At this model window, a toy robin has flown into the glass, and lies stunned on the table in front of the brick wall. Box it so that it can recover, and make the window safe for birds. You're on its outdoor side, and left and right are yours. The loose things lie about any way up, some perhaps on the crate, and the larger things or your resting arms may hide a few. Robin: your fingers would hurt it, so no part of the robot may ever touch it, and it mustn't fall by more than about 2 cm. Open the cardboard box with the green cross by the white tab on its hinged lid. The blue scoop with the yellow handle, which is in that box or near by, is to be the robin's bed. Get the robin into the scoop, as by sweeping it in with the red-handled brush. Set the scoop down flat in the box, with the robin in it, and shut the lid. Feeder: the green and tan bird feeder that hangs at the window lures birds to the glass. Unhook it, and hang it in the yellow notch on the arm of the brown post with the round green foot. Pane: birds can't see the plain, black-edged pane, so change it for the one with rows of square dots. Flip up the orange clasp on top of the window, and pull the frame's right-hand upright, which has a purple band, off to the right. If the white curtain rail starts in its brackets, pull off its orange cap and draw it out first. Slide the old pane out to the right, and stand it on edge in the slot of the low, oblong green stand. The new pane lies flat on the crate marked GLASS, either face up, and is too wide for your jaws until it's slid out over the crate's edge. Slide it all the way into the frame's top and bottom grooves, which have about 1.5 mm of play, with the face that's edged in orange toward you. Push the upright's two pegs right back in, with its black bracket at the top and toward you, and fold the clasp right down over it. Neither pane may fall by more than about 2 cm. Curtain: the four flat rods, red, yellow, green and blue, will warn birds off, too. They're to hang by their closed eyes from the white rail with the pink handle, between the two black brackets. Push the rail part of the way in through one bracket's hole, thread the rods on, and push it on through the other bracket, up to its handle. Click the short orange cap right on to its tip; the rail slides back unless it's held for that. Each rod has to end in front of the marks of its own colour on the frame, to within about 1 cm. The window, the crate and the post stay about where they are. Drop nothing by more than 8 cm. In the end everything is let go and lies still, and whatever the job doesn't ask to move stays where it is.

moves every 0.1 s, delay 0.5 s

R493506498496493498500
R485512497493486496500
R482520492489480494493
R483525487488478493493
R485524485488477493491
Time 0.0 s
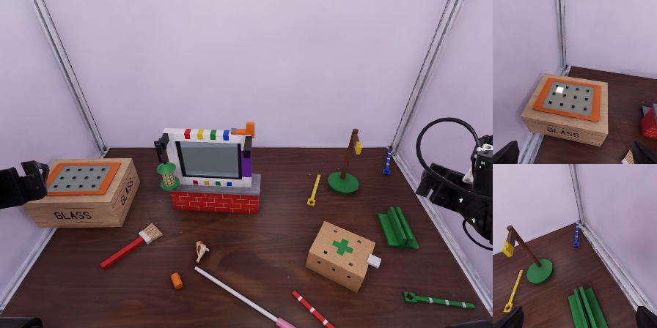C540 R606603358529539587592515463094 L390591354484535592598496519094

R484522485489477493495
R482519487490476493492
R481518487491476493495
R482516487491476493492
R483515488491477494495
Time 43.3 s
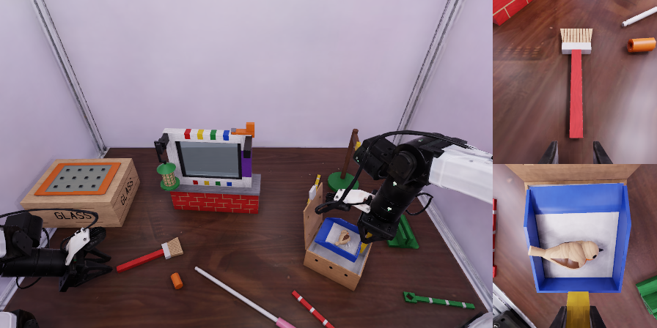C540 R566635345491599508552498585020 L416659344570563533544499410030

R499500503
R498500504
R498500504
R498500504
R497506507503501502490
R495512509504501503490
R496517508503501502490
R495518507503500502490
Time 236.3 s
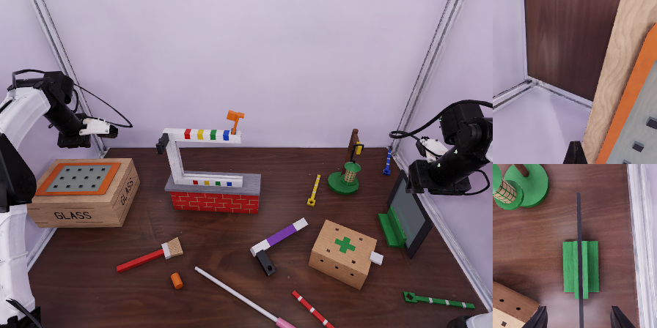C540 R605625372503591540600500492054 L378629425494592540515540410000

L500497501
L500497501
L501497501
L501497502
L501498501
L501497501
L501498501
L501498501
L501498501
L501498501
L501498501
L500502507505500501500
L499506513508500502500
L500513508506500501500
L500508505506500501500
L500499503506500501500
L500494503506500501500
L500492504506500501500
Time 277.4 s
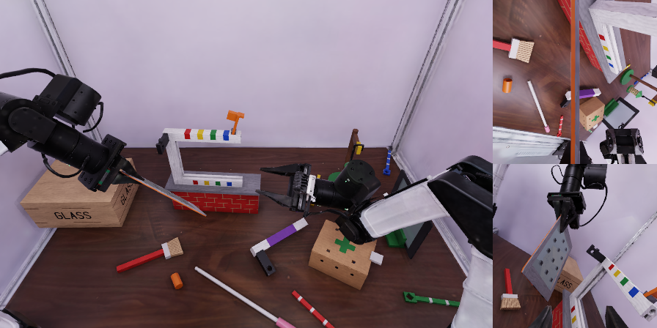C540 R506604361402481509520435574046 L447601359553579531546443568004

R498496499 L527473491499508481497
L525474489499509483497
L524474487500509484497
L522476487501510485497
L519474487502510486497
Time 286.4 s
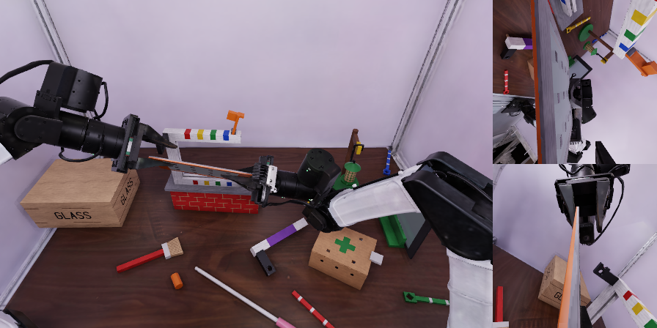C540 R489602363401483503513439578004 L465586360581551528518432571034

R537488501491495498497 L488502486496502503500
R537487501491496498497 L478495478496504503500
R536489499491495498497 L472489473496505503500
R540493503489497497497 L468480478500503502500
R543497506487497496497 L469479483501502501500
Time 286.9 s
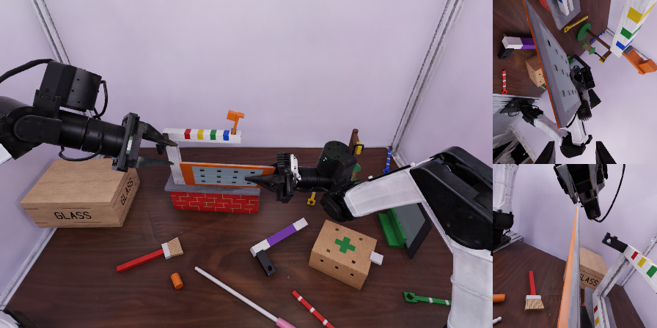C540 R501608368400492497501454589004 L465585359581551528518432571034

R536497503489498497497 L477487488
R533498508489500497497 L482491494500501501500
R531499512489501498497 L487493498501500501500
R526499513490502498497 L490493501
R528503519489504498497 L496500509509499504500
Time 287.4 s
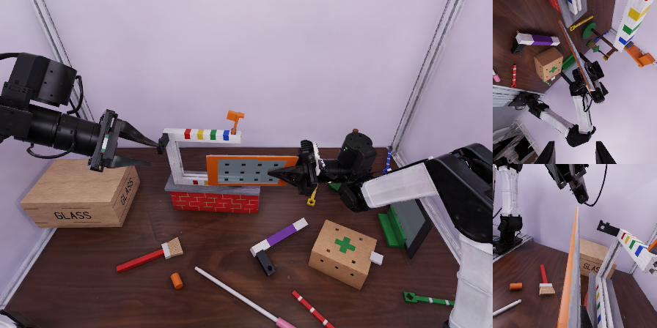C540 R514609373400495494496467594004 L457580354581553527520433572034

R528509523487505497497 L501507516515500507500
R521508518490504498497 L503511517514500507500
R521510519489505498497 L505513519517501509500
R520510518490505499497 L507513519520501510500
R520508518491505499497 L509514518523502511500
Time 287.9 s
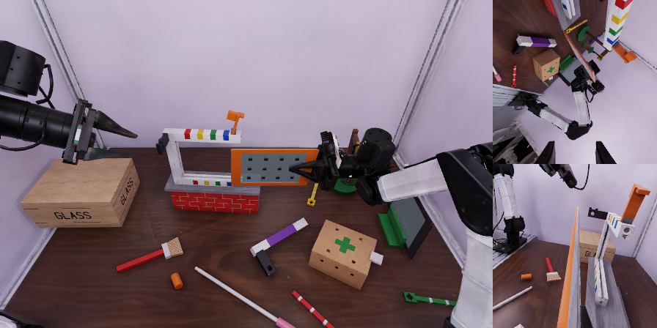C540 R528611380400498497498482598004 L450574353580552530518431570034

R520507518492505499497 L509514517524502512500
R511503514495505500497 L509512518526502512500
R502499510498504500497 L509511519526501512500
R492496505501502500497 L509512519526501512500
R487494503503501500497 L509510520527501512500
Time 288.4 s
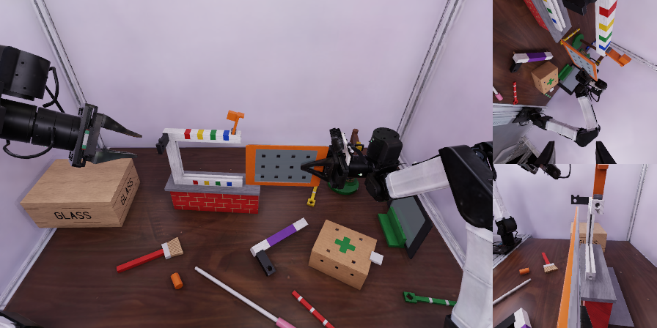C540 R535616386400501504504495600004 L451578356577552537524423559034

R489492502504501500497 L509510520527501512500
R491493501504500501497 L509509520527501512500
R495494501503501501497 L509508519527501511500
R498494503503501501497 L509507519528501511500
R498492502504501501497 L509507518528501511500
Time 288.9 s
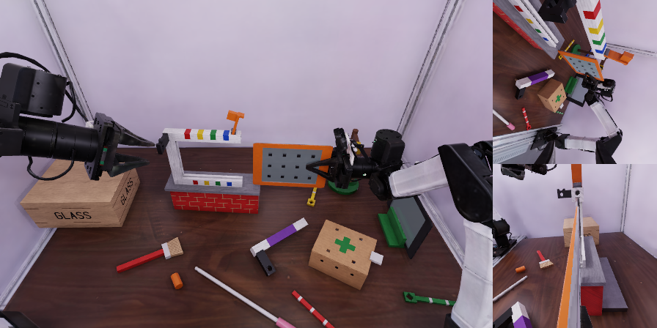C540 R538619391400502508508502600004 L456584358572551547538414535034

R498491502505501501497 L510506517528501511500
R498491501505501501497 L510505517528501511500
R498492501504501501497 L510504517528501511500
R499493500 L510507518528501511500
R499495500 L511510518527501511500
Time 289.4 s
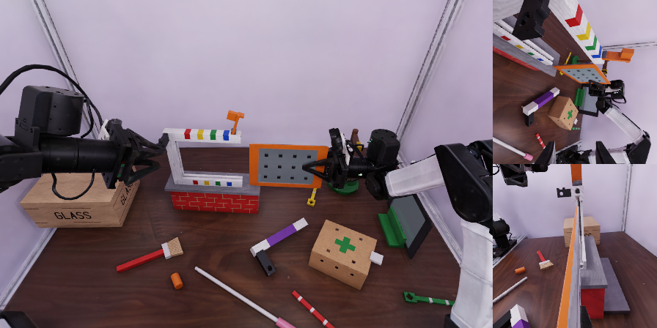C540 R536620391400502507507503600004 L459589361569546556550414510034

R500496500 L512511517527501511500
R500497499 L513510517527501511500
R500497499 L513509517527500511500
R500498499 L512509516527500511500
R500498499 L511507514527500511500
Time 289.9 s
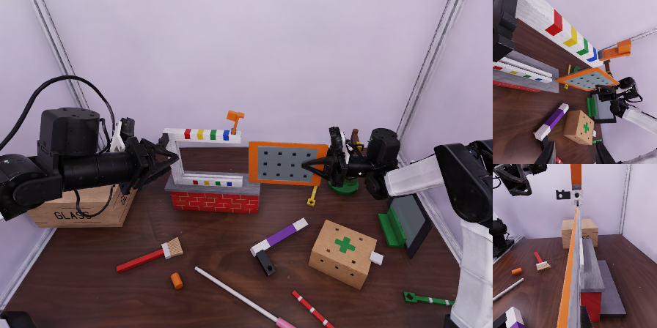C540 R536619391400501508508500600004 L464595364567538563560421485034

R500498499 L510507514528500511500
R501498499 L510506513528501510500
R501498499 L511507512527501510500
R501498499 L511506511527501510500
R500498499 L511505510528501510500
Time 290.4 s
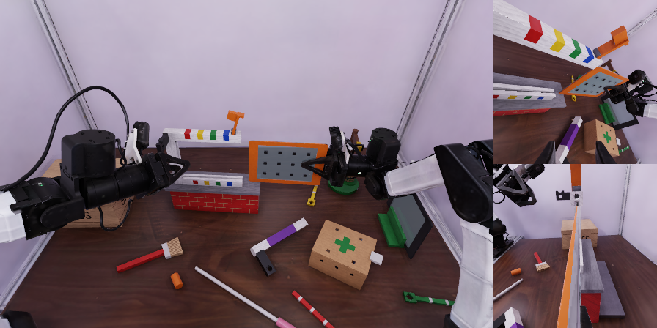C540 R536618391400501509509499600004 L468600366566529569567436462034

R500498499 L510506509528500509500
L509507508528500509500
L511506506527502509500
L512504504527503509500
L511507504525503509500
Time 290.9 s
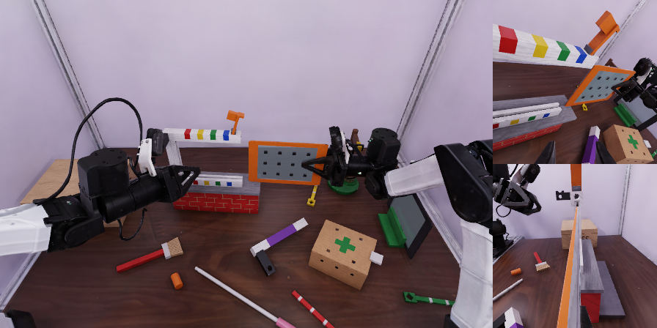C540 R536618391400501509509499600004 L472605369567518572571457444034

L510511503522503508500
L507510501517502506500
L505508500513501505500
L503506500510501503500
L503508500508501503500
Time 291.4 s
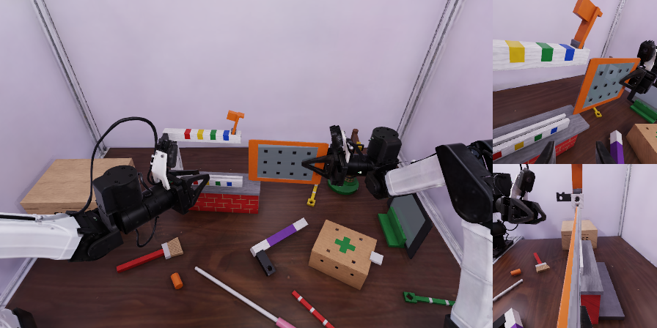C540 R536617391400501509509498600004 L476610372568508573573480434034

L503513500505501503500
L501511499504500503500
L500511499502500502500
L500512500
L500516500500500502500
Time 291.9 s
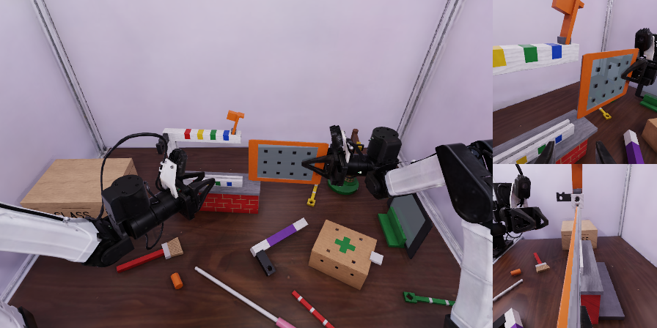C540 R536617391400501509509498600004 L479614373570501571571496430034

L500516500
L499513500
L498509500
L498508499
L498508499
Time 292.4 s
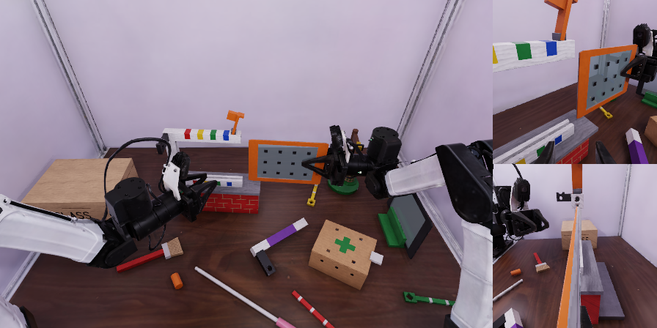C540 R536617391400501509509498600004 L480616373571501571571499429034

L498508499
L498507500
L499504500
hold
hold
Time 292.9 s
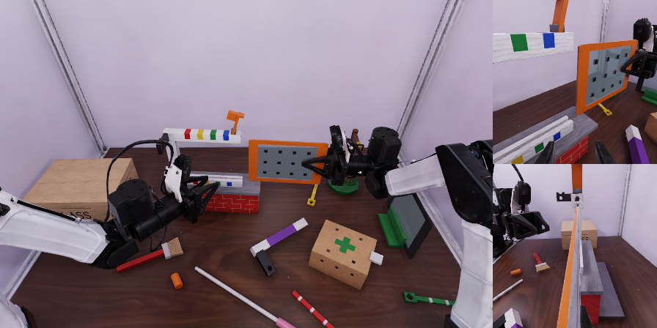C540 R536618391400501509509499600004 L480617373571502571571499429034

hold
hold
hold
hold
R497501500
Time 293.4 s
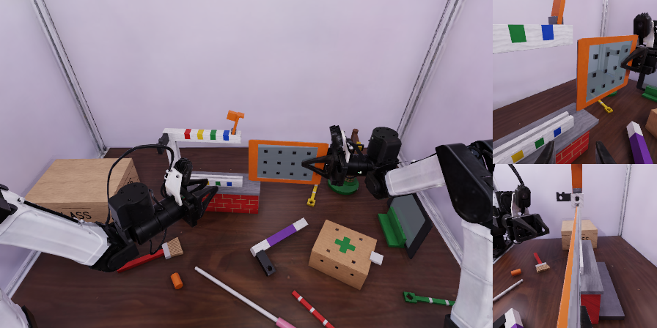C540 R536618391400501509509499600004 L480619373571502570571500429034

R494501500500500499497
R491502501
R491501502
R493497504
R495493506
R497492506
R498491506503500500497
R498491505504500500497
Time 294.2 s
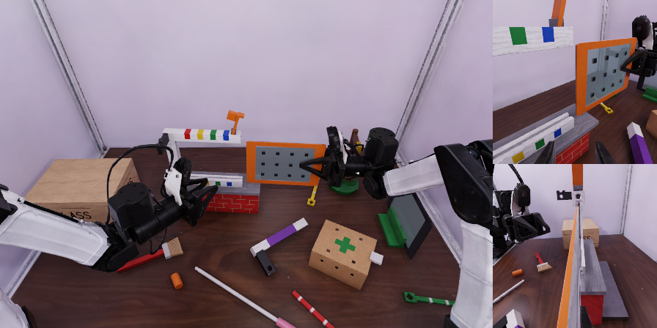C540 R533619390400502508508501600004 L479619373571501571571500429034

R499491505504500500497
R499491504505500500497
R499491504505500501497
R499491503505500501497
R500494502504500501497
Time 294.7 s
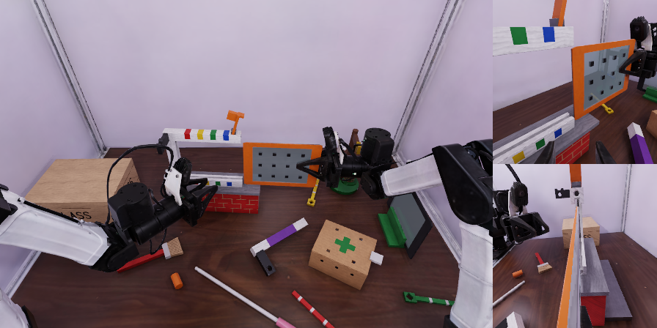C540 R532619391400503508509504600004 L479619373571501571571500429034

R500496501
R500496500
R500497500
hold
hold
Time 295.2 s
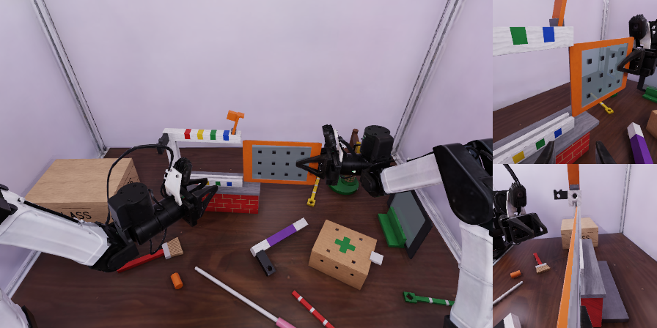C540 R532618392400503509509502600004 L479619373571501571571500429034

hold
hold
hold
hold
R498501498499499500497
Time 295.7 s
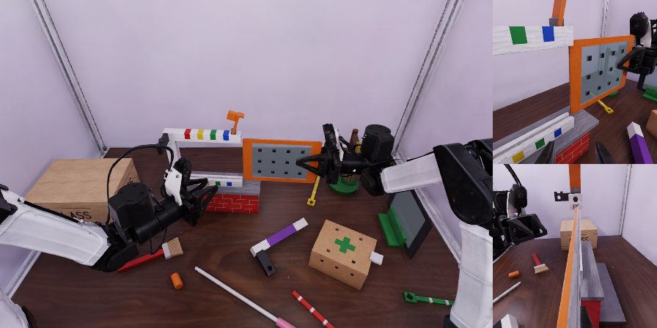C540 R532617392400502509509499600004 L479619373571502571571500429034

R495501496499498499497
R493501495
R492501494499497500497
R494501496
R496501496
R496501496
R496501496
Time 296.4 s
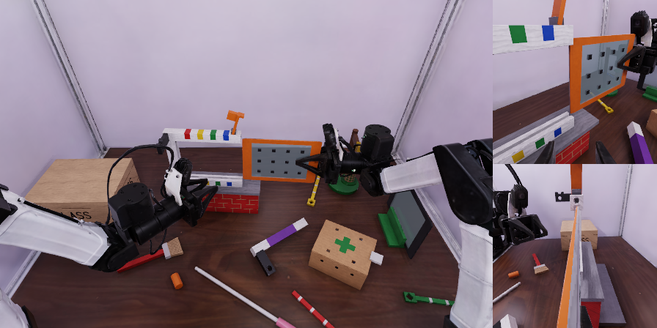C540 R531617392400502508508498600004 L479619373571502571571500429034

R496501496
R496501496
R496501497
R496502497
R497501497
R498502497
R500502497
R500502497
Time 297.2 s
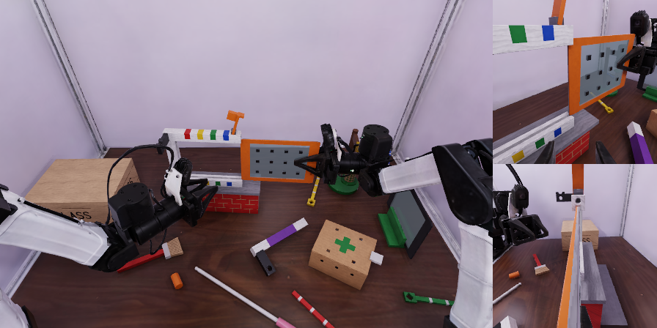C540 R531617392400502508508499600004 L479619373571502571571500429034

R500502497
R500501497
R500502497
R500501497
R500501497
R500502497
R500501497
R500501498
R500501498
R500501498
R500501498
R500501498
R500501498
R497500501500500500497
R495498503500501500497
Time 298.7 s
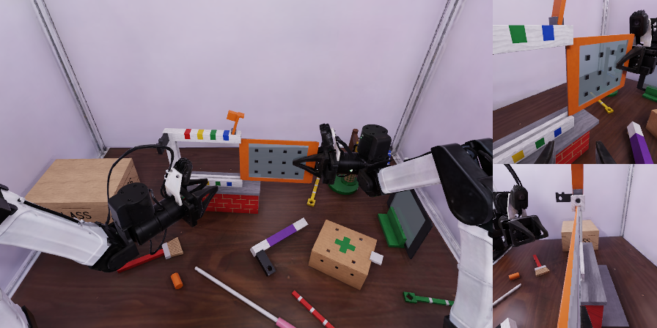C540 R530617391400502508508499600004 L479619373571502571571500429034

R493497505501503501497
R490498505
R486498505
R487497505501503500497
R486497505501503500497
R486497504501503500497
R487497504501503500497
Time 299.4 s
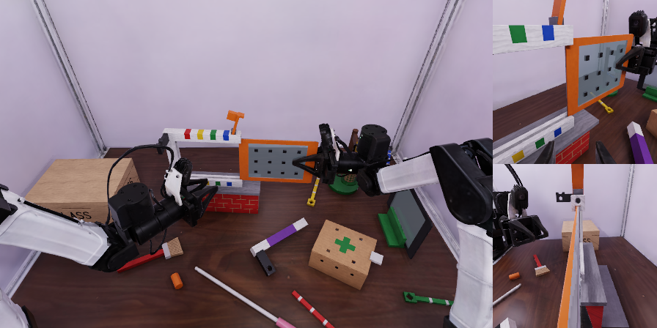C540 R529617392400502507507499600004 L479619373571502571571500429034

R486497504501503500497
R485498504501503500497
R486498504501503500497
R485498503
R485498503
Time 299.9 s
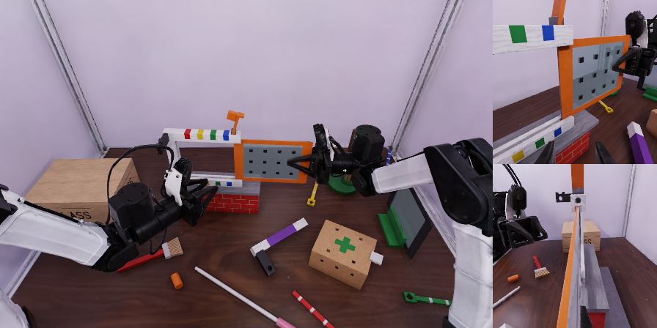C540 R526617392400502507507500600004 L479619373571502571571500429034

R487498503
R485498503
R485498503
R486498503
R486499503
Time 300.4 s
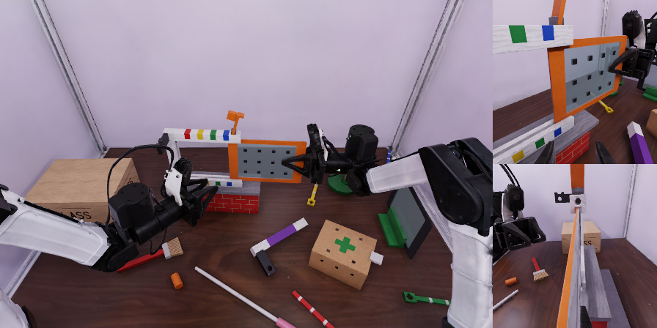C540 R522617392400502507507500600004 L479619373571502571571500429034

R486500503500502500497
R486501503
R486501502
R486501501
R486501500500501499497
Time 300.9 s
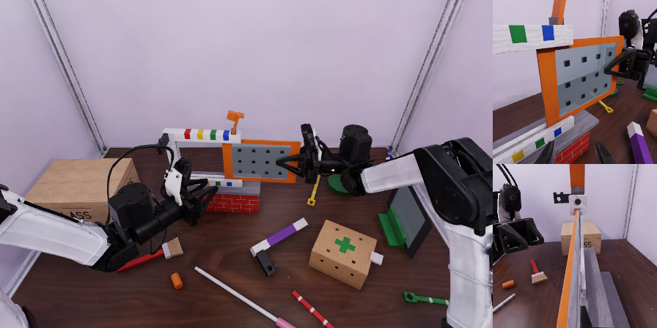C540 R519617392400502507507499600004 L479619373571502571571500429034

R488501500
R491501500
R493501500
R494501500
R494501500
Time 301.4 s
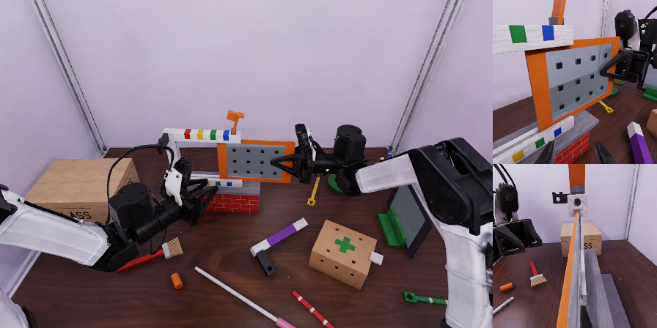C540 R515618393400501507507499600004 L479619373571502571571500429034

R496501500
hold
hold
hold
R494504502499502499506
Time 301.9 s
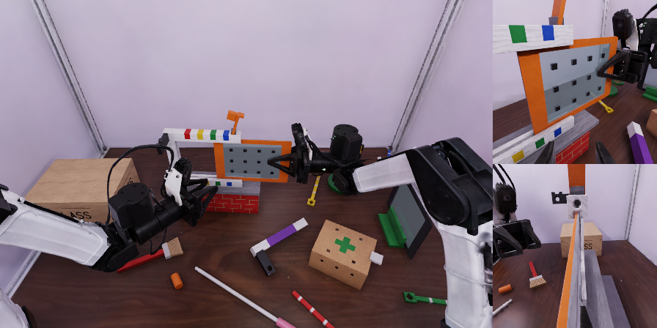C540 R513617393400502507507500600004 L479619373571502571571500429034

R487506503497502498500
R480506504496502498500
R477506504496502498500
R477507504497502499500
R478507504497502499500
R478507504497502499500
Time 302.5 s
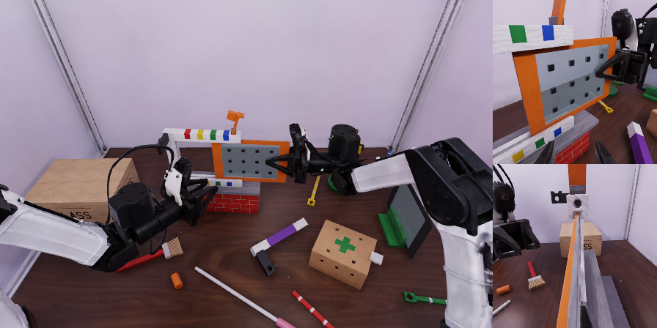C540 R511617393400502508508499600004 L479619373571502571571500429034

R477507504497502499500
R477507504497502499500
R477507504497502499500
R477507504497501499500
R477507504497501499500
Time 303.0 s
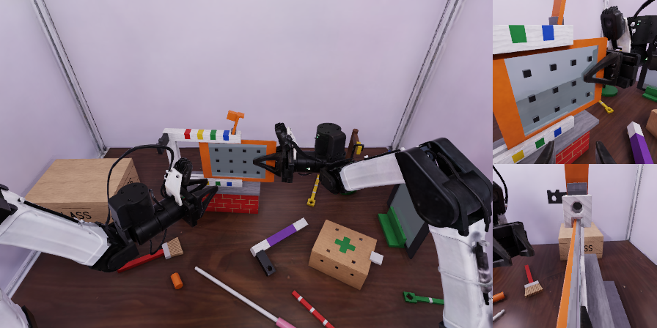C540 R503617394400504508508499600004 L479619373571502571571500429034

R484508503497502499500
R486507503497502500500
R488506503
R485505503498502500500
R488505503
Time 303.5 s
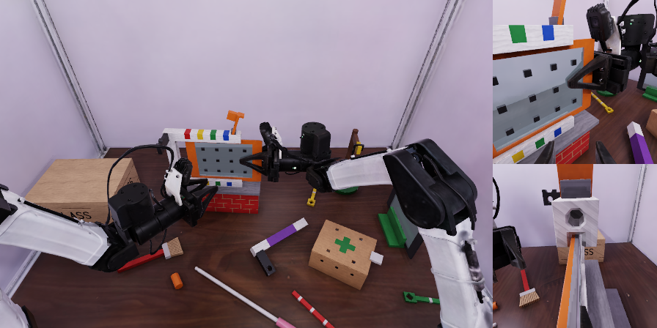C540 R494617394400504507507499600004 L479619373571502571571500429034

R490505502499501500500
R491503502
R490502501500500501500
R489501500
R490501500500500502500
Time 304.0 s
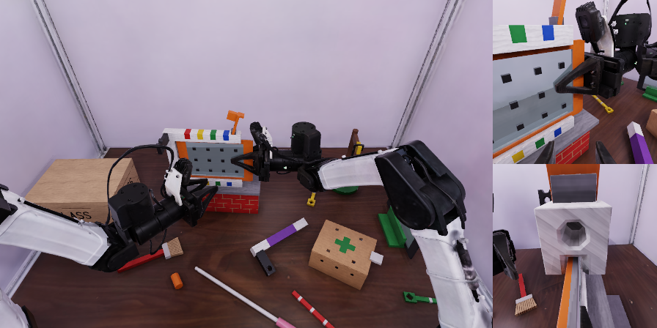C540 R489617395400504508508499600004 L479619373571502571571500429034

R493501500
R495501500
R496501500
R496501499
R496501500
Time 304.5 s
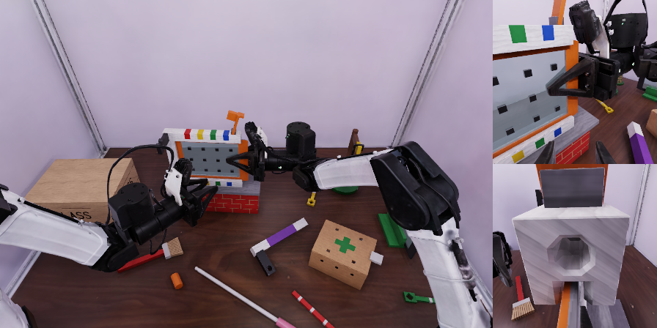C540 R486618395400504508508499600004 L479619373571502571571500429034

R496501500
R496501500
R496501500
R498500502500500501490
R500500504500501500496
R500500503500501500540
R500500503500501500540
R501501506499502500531
R508503518497507500500
R511503521497508500500
R511503521497508499500
R510503520497508500500
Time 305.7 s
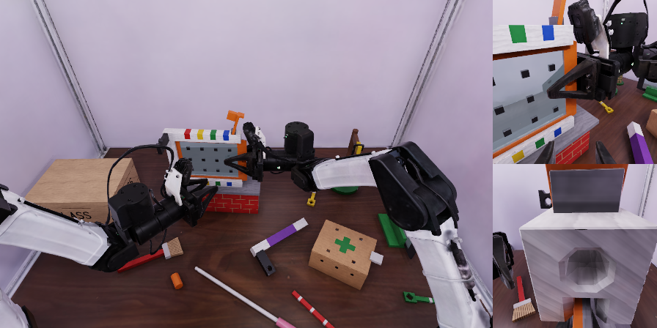C540 R484617393400503504504497600027 L479619373571502571571500429034

R522504512498505500500
R535506504500501501500
R533507500
R538509495498500498500
R538502492499500497500
R533497491
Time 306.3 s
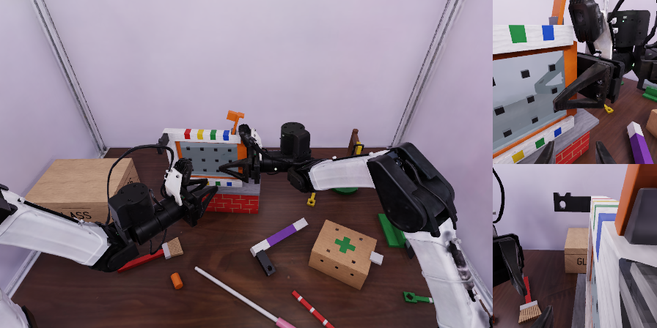C540 R483616391400503501501496600043 L479619373571502571571500429034

R532506492501501493500
R532519494500503487500
R530530487501503480500
R529534482503503475500
R522530476507500473500
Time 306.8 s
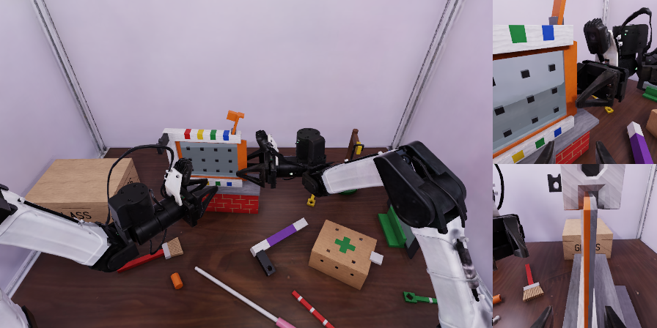C540 R496622392400505503503499600043 L479619373571502571571500429034

R517528471510499471500
R517528471510498470500
R518526474511498469500
R516515479514498471500
R515504485517499472500
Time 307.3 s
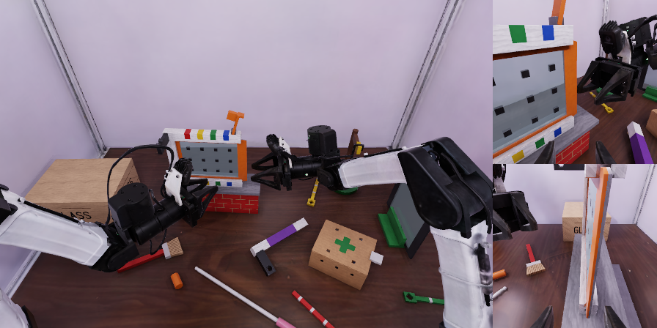C540 R504626390403522505504492600043 L479619373571502571571500429034

R517503485517499472500
R518506484516499472500
R522515480514499470500
R524523478512500469500
R527525477511500468500
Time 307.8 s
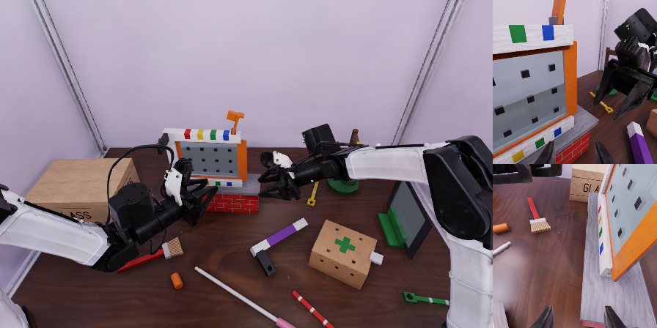C540 R508633383414551508497479598043 L479619373571502571571500429034

R529526476511500468500
R530526475511500468500
R531526475511501468500
R532525476511501468500
R532522478511501468500
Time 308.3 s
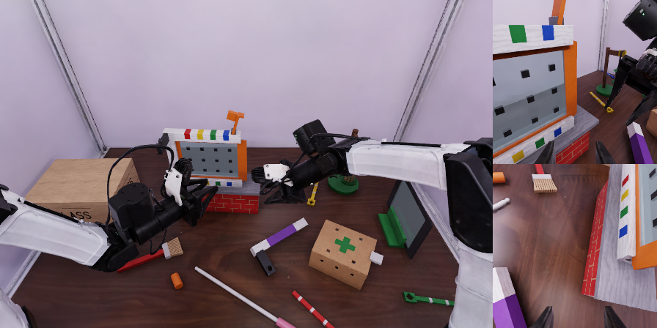C540 R511635378431570516486466593043 L479619373571502571571500429034

R533521479511501468500
R534520479512501468500
R533519478511501469500
R532517479510501472500
R529513483509501476500
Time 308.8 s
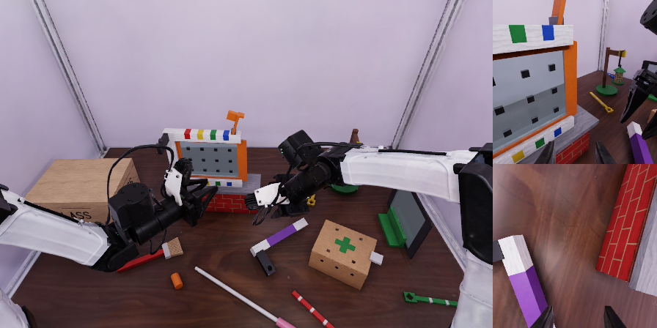C540 R515641371455586526472459587043 L479619373571502571571500429034

R526513486507501480500
R524513488505501483500
R521513489504501484500
R520514490502501486500
R517512490501501488500
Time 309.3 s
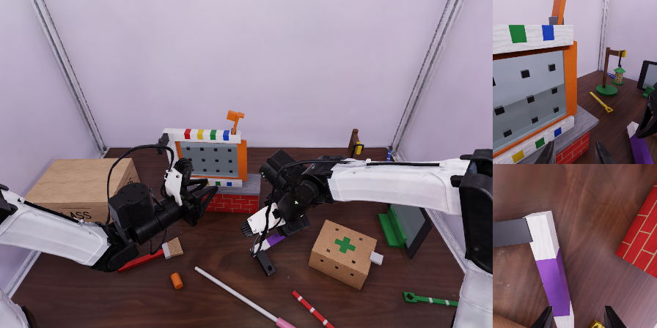C540 R518646364480591536458458581043 L479619373571502571571500429034

R513510492501501490500
R513510493501501491500
R513510494500501491500
R514510495500502492500
R515510496500502492500
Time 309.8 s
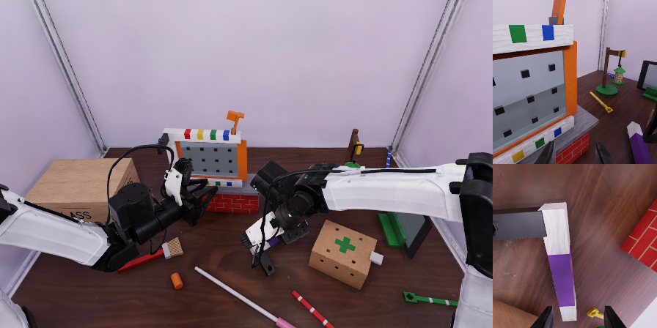C540 R519646361489590543452458577043 L479619373571502571571500429034

R514510496500502492500
R514510495499502493500
R512510495499502493500
R510509496499502495500
R508507497499501496500
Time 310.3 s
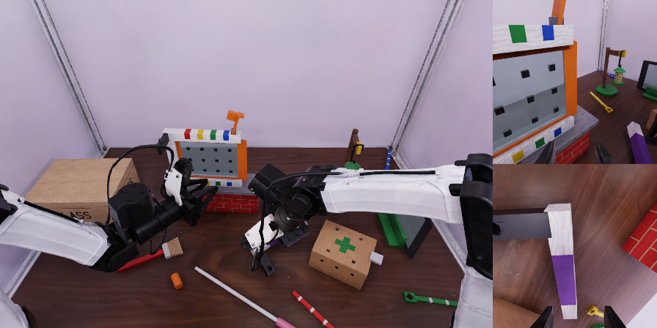C540 R519646361491590543451458576043 L479619373571502571571500429034

R506505497
R503502499
hold
hold
hold
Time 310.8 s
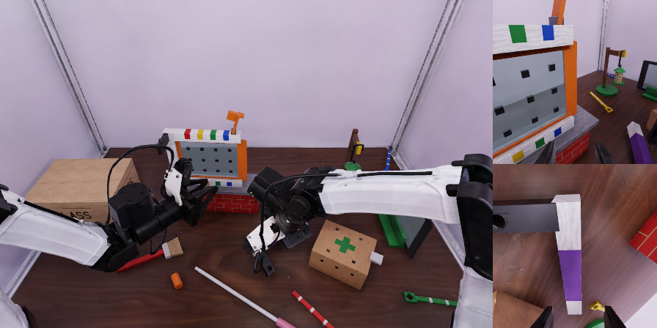C540 R522648360496590544449461577043 L479619373571502571571500429034

R493507512502500505500
R487514523503499509500
R488523525502500507500
R491528523501499505500
R493523517501499503500
R493517511501497502500
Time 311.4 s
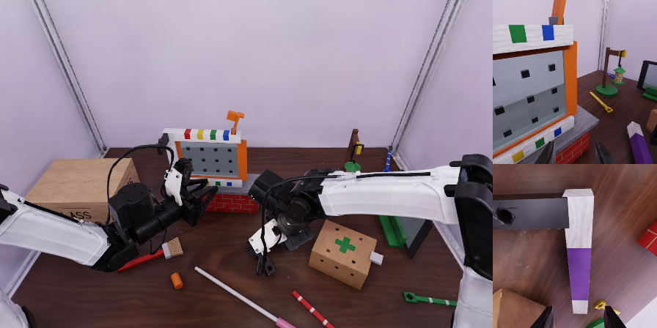C540 R522649359498590543449462577043 L479619373571502571571500429034

R494513508501497501500
R496512506500498500500
R497509505
R498505505
R497501505
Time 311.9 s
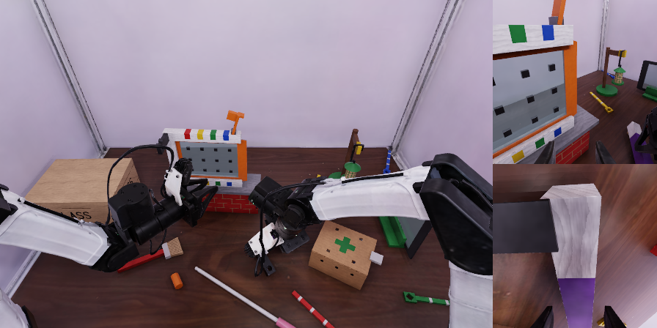C540 R522659364498590543450462578043 L479619373571502571571500429034

R496498506501498503500
R496498506501498503500
R496498506501498502500
R497498505
R497499503
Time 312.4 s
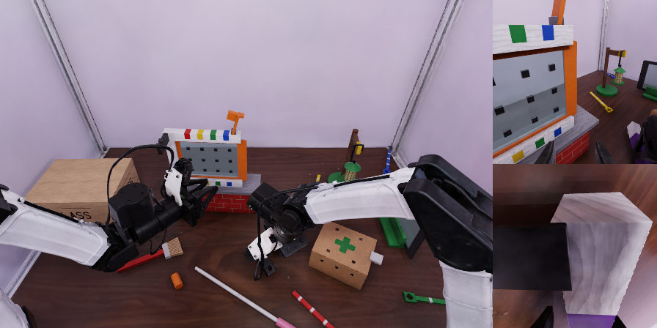C540 R522663364500591542449464578043 L479619373571502571571500429034

R497499501500499502460
R498499500500500501460
R499500499500500501474
R501500498499500500479
R501500498500500500479
